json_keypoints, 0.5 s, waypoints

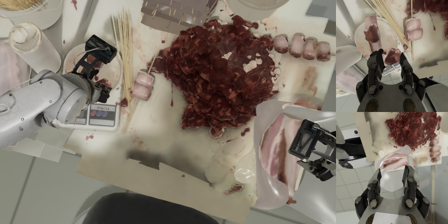R 370 -262 255, 9 49 -87, 98 -18 0, 61. L 402 236 98, 36 -10 -93, -27 -96 0, 41. Camera 204 -4 1222, 16 5 -99, 29 -96 0
{"right": {"points": [359.8, -320.5, 358.9, 330.1, -254.4, 254.9, 410.3, -269.0, 254.7]}, "left": {"points": [359.3, 248.8, 209.8, 393.9, 207.0, 98.5, 410.6, 265.7, 98.4]}}

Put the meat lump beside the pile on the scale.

{"right": {"points": [359.7, -320.7, 358.9, 329.7, -254.4, 255.0, 410.5, -269.3, 254.7]}, "left": {"points": [379.3, 300.2, 175.5, 417.5, 263.3, 64.2, 429.3, 318.9, 64.4]}}
